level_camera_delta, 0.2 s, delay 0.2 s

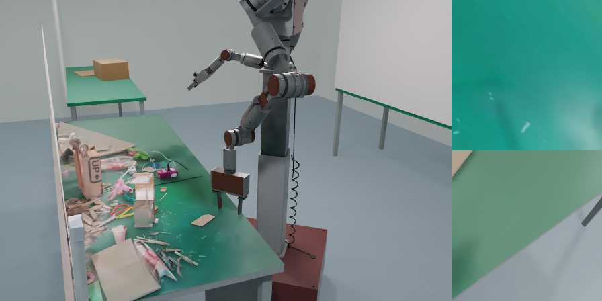R -208 525 2598, -71 68 21, 28 -1 96, 84. L 16 800 1514, 0 100 -1, 87 0 -50, 84. Base. Camera 871, 0 34 94, 100 0 0

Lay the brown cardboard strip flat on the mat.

R500500500 L500500500500500500500 B519500482
